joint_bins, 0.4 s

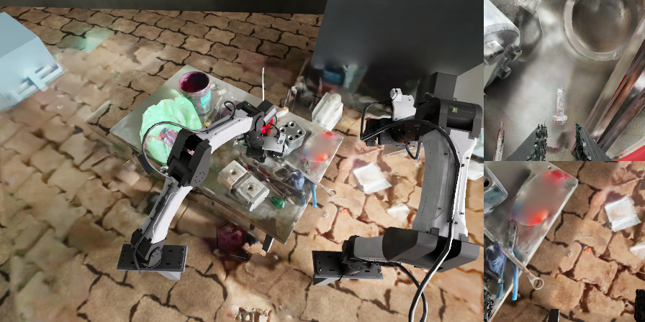R joints -12 77 99 -84 -6 -12, 275 -349 305, 48 0 -88, 1 -100 0, 94. L joints -39 139 123 -66 15 59, 364 -39 42, -6 -28 -96, -99 16 1, 22. Camera -172 25 876, 53 1 -85, 3 -100 1

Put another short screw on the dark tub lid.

128 128 128 128 128 128 255 128 130 122 136 128 127 57
